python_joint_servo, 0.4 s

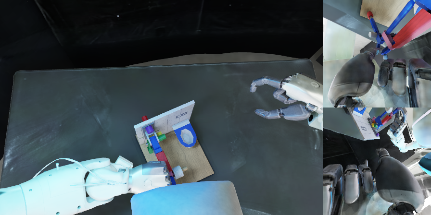R joints 51 -85 40 108 -71 8 21, 424 -214 340, 4 78 -63, -97 -13 -22, 46, tips -47 -68 201, -42 -121 200, -20 -77 98, -1 -80 91, 17 -86 81. L joints 103 -58 -43 125 -141 -31 8, 231 9 169, 5 -54 -84, 10 -84 54, 10, tips -41 88 191, -41 106 192, -20 75 101, 1 78 94, 18 84 83. Camera 176 51 1037, 33 -2 -94, -6 -100 0
right.servo_j([0.895, -1.483, 0.705, 1.882, -1.241, 0.143, 0.370])
right.gripper.move(0.046)
right.move_thumb(-0.047, -0.068, 0.201)
right.move_index(-0.042, -0.121, 0.200)
right.move_middle(-0.020, -0.077, 0.098)
right.move_ring(-0.001, -0.080, 0.091)
right.move_little(0.017, -0.086, 0.081)
left.servo_j([1.803, -1.008, -0.745, 2.175, -2.460, -0.541, 0.137])
left.gripper.move(0.010)
left.move_thumb(-0.041, 0.088, 0.191)
left.move_index(-0.041, 0.106, 0.192)
left.move_middle(-0.020, 0.075, 0.101)
left.move_ring(0.001, 0.078, 0.094)
left.move_little(0.018, 0.084, 0.083)

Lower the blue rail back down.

right.gripper.move(0.048)
left.servo_j([1.784, -1.016, -0.750, 2.172, -2.505, -0.568, 0.100])
left.gripper.move(0.000)
left.move_index(-0.041, 0.106, 0.191)
left.move_ring(0.000, 0.078, 0.094)
